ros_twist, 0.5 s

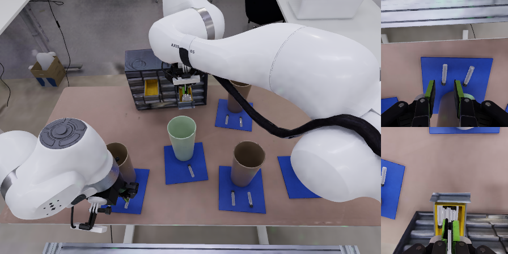R 579 35 159, 0 0 -100, -10 100 0, 8. L 226 218 75, 4 0 -100, 6 100 0, 27. Camera -2 1 717, 60 2 -80, 0 -100 -2

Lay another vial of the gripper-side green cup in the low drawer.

right_twist: {linear: {x: 0.002, y: -0.002, z: -0.067}, angular: {x: 0.00, y: 0.00, z: 0.00}}
right_gripper: {position: 0.000}
left_twist: {linear: {x: 0.002, y: -0.002, z: -0.097}, angular: {x: 0.00, y: 0.00, z: 0.00}}
left_gripper: {position: 0.027}
